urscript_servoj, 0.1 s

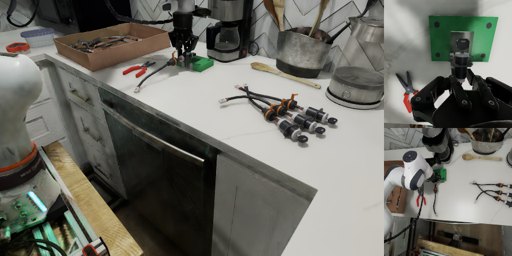R joints 61 42 -64 -92 40 108 160, 650 139 57, -2 1 -100, 16 -99 -1, 27. Camera 37 -607 392, 54 61 -58, 75 -67 -2
servoj([1.0572, 0.7383, -1.1134, -1.6026, 0.6954, 1.8867, 2.7893])
rq_move(173)

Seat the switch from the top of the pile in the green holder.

servoj([1.0518, 0.7662, -1.1121, -1.6083, 0.7335, 1.9108, 2.7581])
rq_move(255)
